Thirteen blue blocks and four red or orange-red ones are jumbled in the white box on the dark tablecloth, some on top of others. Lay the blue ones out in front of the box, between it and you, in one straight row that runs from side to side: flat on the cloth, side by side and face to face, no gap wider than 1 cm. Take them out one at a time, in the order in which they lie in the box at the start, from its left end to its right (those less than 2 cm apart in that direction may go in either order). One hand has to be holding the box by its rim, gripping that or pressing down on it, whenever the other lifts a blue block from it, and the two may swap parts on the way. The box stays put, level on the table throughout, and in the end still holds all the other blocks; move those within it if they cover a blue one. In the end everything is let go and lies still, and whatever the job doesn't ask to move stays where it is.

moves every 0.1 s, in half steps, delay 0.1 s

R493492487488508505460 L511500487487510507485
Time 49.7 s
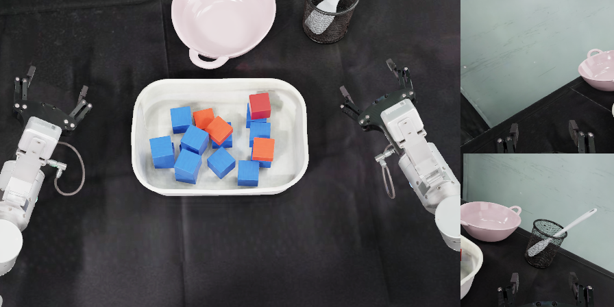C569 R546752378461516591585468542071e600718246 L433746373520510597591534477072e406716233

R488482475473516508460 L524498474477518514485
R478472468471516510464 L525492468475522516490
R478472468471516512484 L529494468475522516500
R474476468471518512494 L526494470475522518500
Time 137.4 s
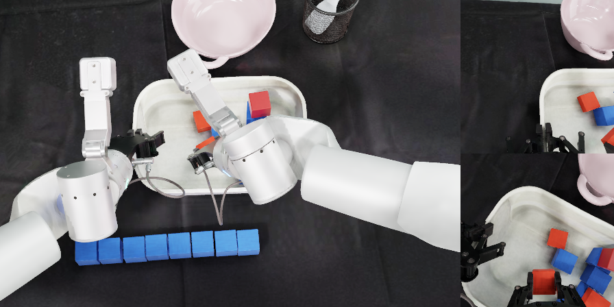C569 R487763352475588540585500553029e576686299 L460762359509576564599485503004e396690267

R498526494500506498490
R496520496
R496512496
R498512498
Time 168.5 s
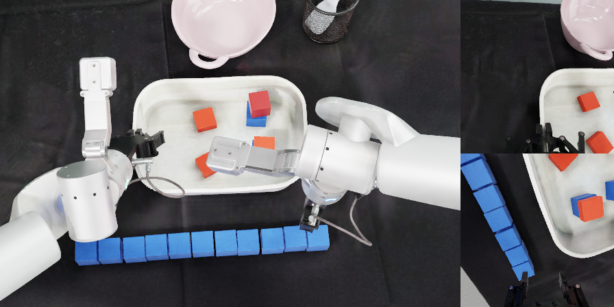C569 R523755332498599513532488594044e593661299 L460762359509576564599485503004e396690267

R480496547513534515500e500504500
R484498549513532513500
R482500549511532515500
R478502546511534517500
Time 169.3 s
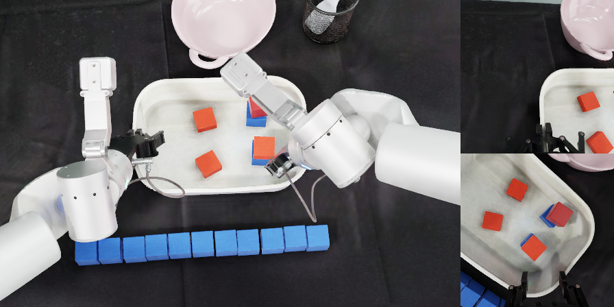C569 R515754352488593536576486563044e592666299 L460762359509576564599485503004e396690267

R477504542511532515500
R476502544511532515500
R476502546511532517500
R479502542511530515500
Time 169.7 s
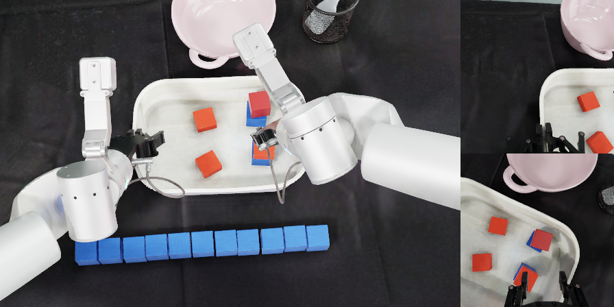C569 R511754362487587547591491541044e589670300 L460762359509576564599485503004e396690267

R481502533509524511500
R482502525507518511500
R489502513504510506500
R493502511502510504500
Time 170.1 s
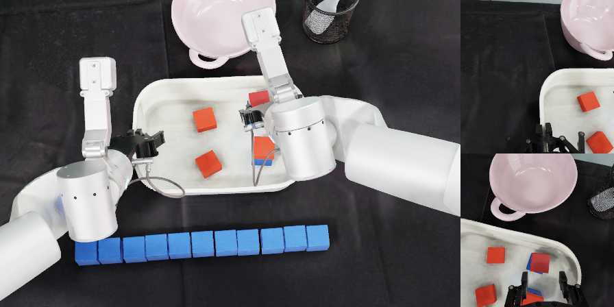C569 R508754367488584553596495528044e585674301 L460762359509576564599485503004e396690267

R491500515504510504500
R491500515504510504500
R491500513504510504500
R491500513504510504500
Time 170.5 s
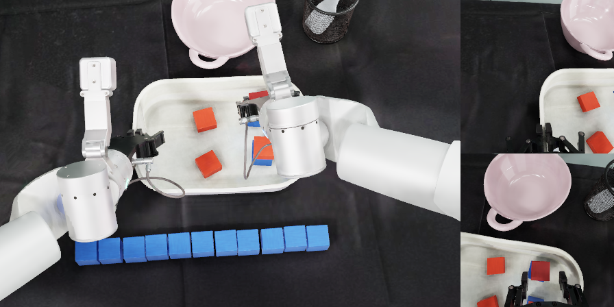C569 R507754371490582556598498520044e583676301 L460762359509576564599485503004e396690267

R491502513504508504500
R493500510502506504500
R496500506
Re498510498
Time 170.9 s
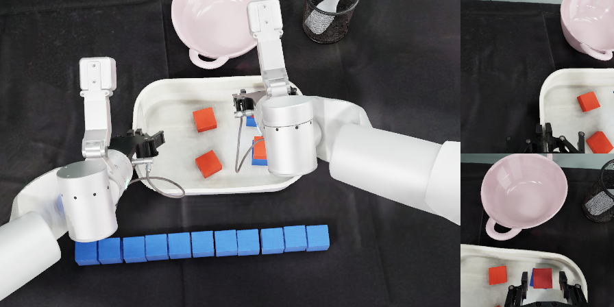C569 R506754373491581558599500516044e582677301 L460762359509576564599485503004e396690267

Re498510498
hold
hold
hold
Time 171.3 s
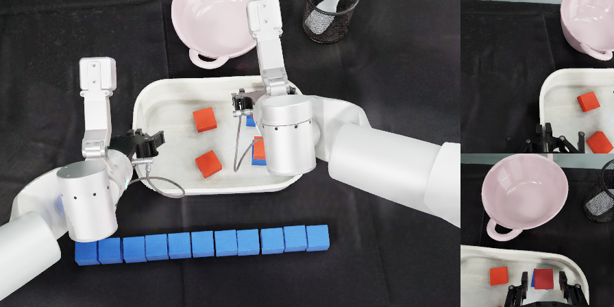C569 R506754373491581558599500516044e582679301 L460762359509576564599485503004e396690267

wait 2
R500512498
R502526498500496500500
R502538496
R502542498
R500534498
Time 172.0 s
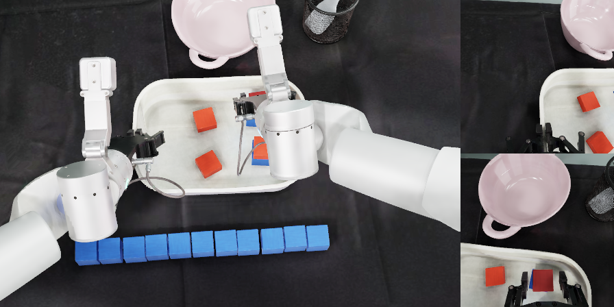C569 R506760373490581558599500517044e581680300 L460762359509576564599485503004e396690267

R498524498
R500512500500500500460
R498506498500500500460
R498502500500500500468
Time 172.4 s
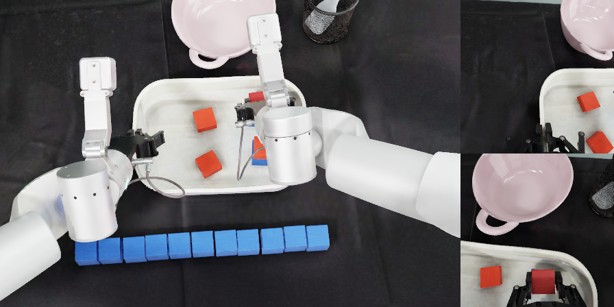C569 R506763373490581558599500517029e580682300 L460762359509576564599485503004e396690267

R500500500500500500471
R500500498500500500471
R500502498500500500471
R500486500
R500470500
R500446502
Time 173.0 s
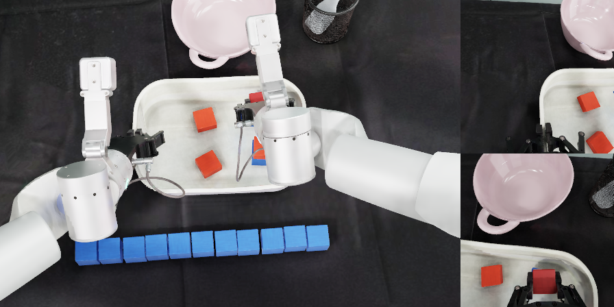C569 R506761372490581557599500517029e581681300 L460762359509576564599485503004e396690267

R500434502
R500454504
R500482504e506502496
Re504508496
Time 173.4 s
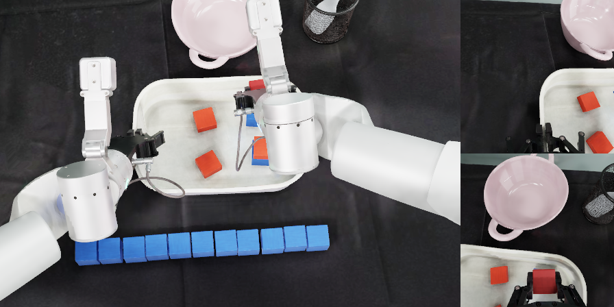C569 R506753373490581558598500517029e583678301 L460762359509576564599485503004e396690267

hold
hold
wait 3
R470502496500486500490
R439504491500472500490
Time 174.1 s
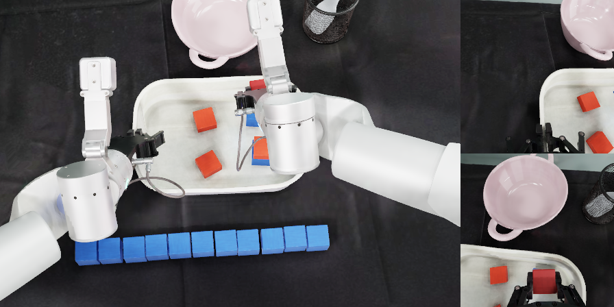C569 R504753372488581557598500521030e582678301 L460762359509576564599485503004e396690267

R444504494500476500490
R448512496500476500490
R444522496500472500490
R450520494500476500490
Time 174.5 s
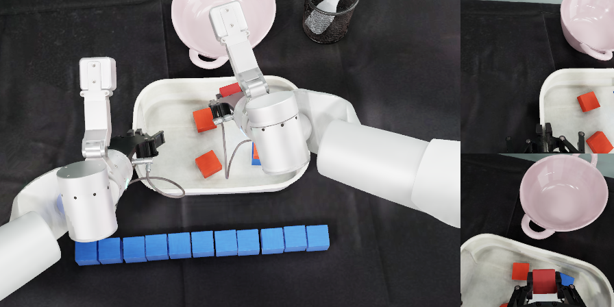C569 R492756370476581553592501540030e578678302 L460762359509576564599485503004e396690267

R468524497500486500490
R478528498502490500490
R482530497500492500490
R486526497
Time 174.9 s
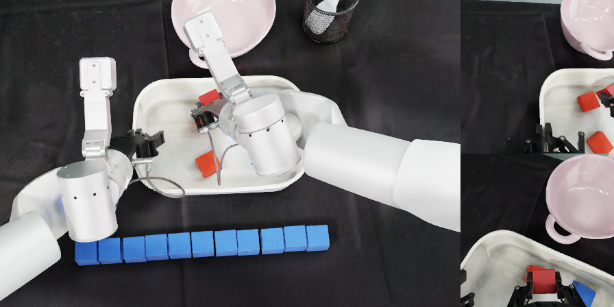C569 R487761370471581551588501548030e574680302 L460762359509576564599485503004e396690267

R488520499500496498490e488516497
R490514497
R492512495
R496512500
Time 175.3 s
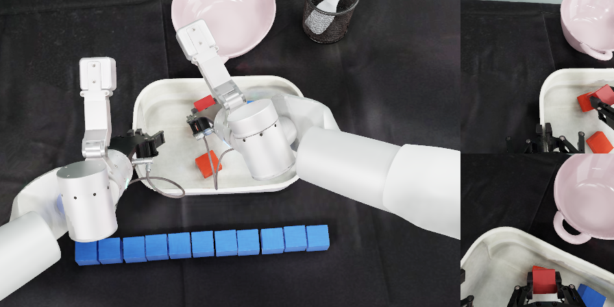C569 R486764370471581551587500550030e571682302 L460762359509576564599485503004e396690267

R496516500
R496516500
R496512498
R496506500500500502514
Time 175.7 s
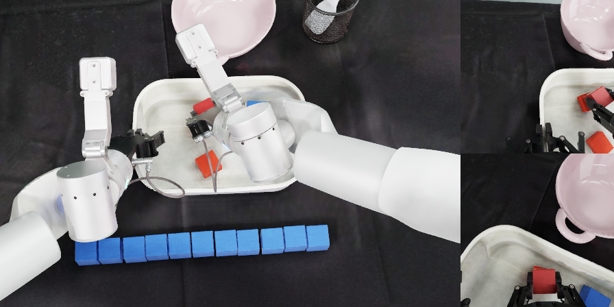C569 R485766370471581551587500549030e571683302 L460762359509576564599485503004e396690267

R498502500500500502511
R498502500500500500509
hold
hold
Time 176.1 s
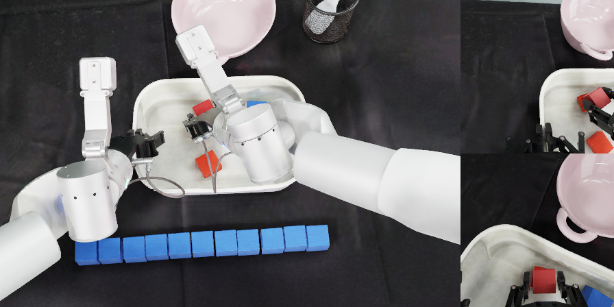C569 R485767369471581551587500550039e571683302 L460762359509576564599485503004e396690267

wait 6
R504472500500504500500
R508444501500508500500
R517436507502520502506
R529448508502530502506
R540468503500534500500
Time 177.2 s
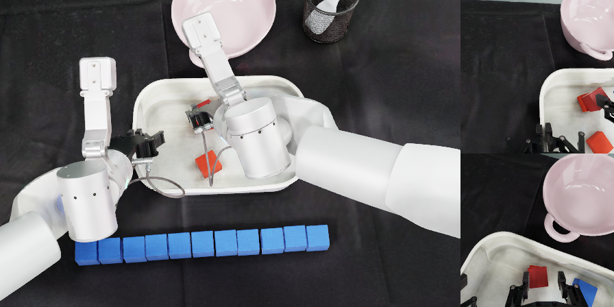C569 R489757370479581555593500536044e573681302 L460762359509576564599485503004e396690267

R544478503500534500500
R544490503500530502500
R538496503500526502500
R532500501500522500500
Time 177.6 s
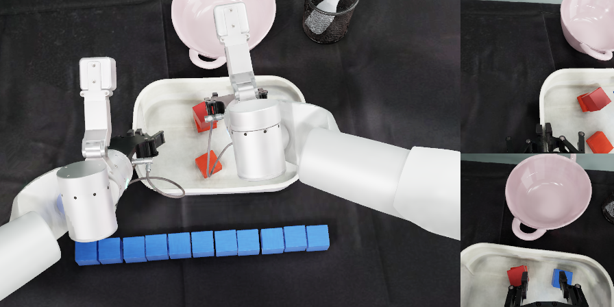C569 R498754371492581558599500514044e575682301 L460762359509576564599485503004e396690267

R516500499500510500500
R514500499500508502500
R518498501500512502500
R518500501498512500500
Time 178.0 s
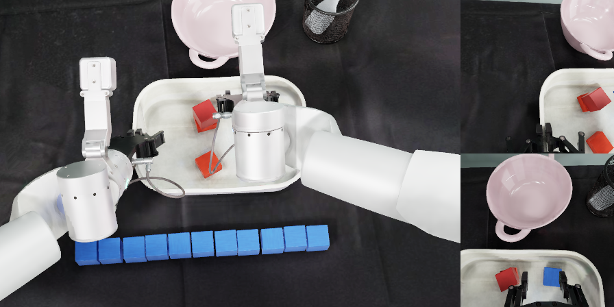C569 R502754371497581559600500505044e576683300 L460762359509576564599485503004e396690267

R514500501500510500500
R514498503500510500500
R514498501500510500500
R510498501500508502500e502484506
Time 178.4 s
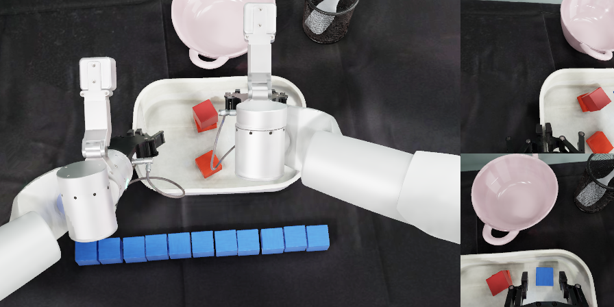C569 R505754372502581559600500498044e576683300 L460762359509576564599485503004e396690267

R504500498e502484506
R504494504
R502496502
hold
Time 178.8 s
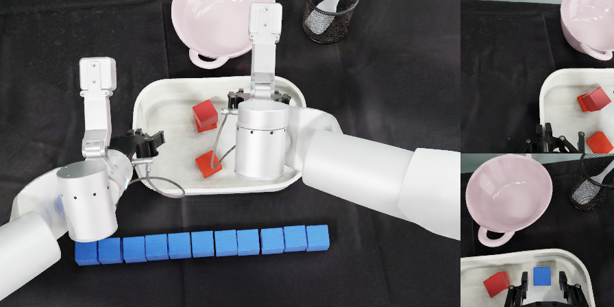C569 R506755371502581558600500496044e576683301 L460762359509576564599485503004e396690267

hold
R500526502
R500554502500498500500
R500572498
R500570496
R500552496
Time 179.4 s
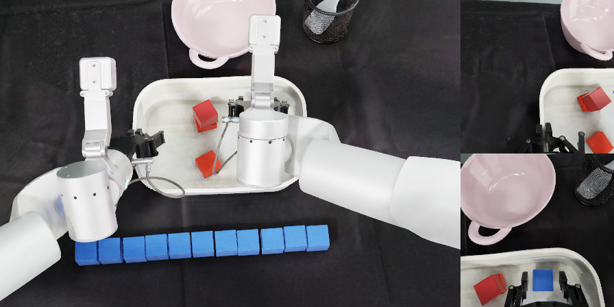C569 R505766372501581559600501497044e574686300 L460762359509576564599485503004e396690267

R500538496
R498518500500500500460
R498506498500500500460
R498500500500500500468
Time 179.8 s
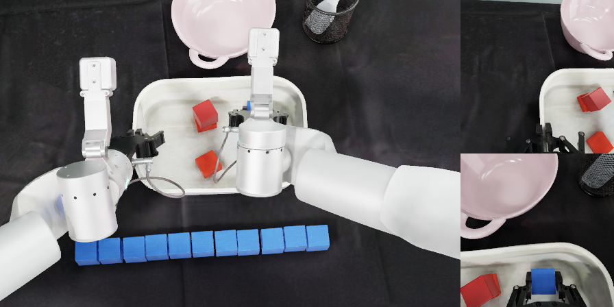C569 R506771372501581559600500497029e572688299 L460762359509576564599485503004e396690267

R498500500500500500472
R498500500500500500472
R500500500500500500472
R500472500
R500444500
R498408506
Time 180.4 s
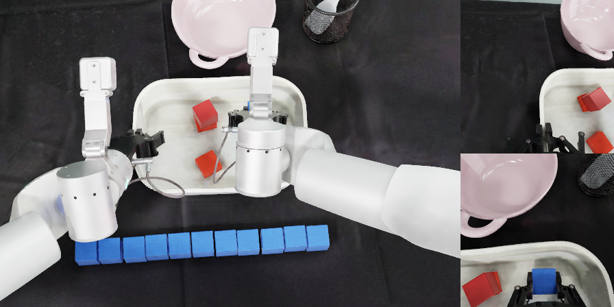C569 R505766371502581558600500497029e573686300 L460762359509576564599485503004e396690267

R500390504
R498426506
R498472506
hold
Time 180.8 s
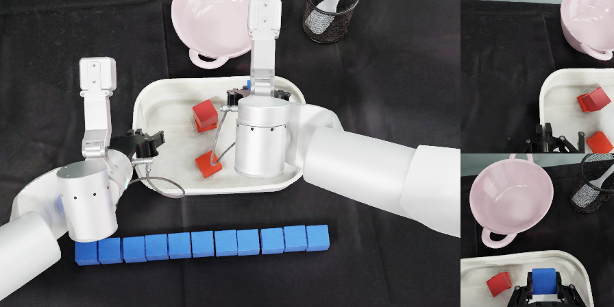C569 R505752372501581559600501497029e578681301 L460762359509576564599485503004e396690267

hold
R513498483500482500490
R525498466500466500490
R537500459500464498490
R535500457500462500490
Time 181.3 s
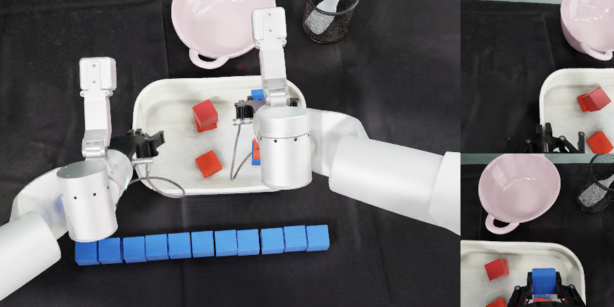C569 R509752366490581558599500516029e587679298 L460762359509576564599485503004e396690267

R535500457500462500490
R539500459500464498490
R535498457500462500490
R535498457500462500490
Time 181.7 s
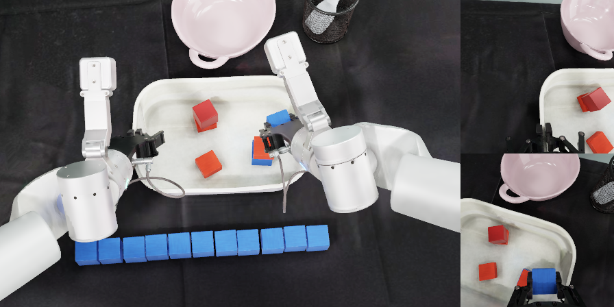C569 R514752356473581552590501545030e602674292 L460762359509576564599485503004e396690267

R537500459500464500490
R535500459500464500490
R535500457500464498490
R535500457500464498490
